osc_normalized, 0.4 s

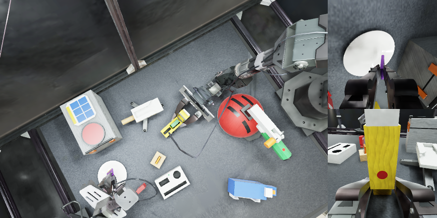R 177 -24 21, -19 97 -15, 98 19 1, 29. L 135 255 49, 52 -27 -81, 85 16 50, 4. Camera 131 52 753, 15 -8 -99, -51 -86 0

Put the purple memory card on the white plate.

[0.000, 0.000, 0.000, 0.000, 0.000, 0.000, 1.00, -0.002, 0.008, -0.011, 0.004, -0.004, 0.001, 1.00]
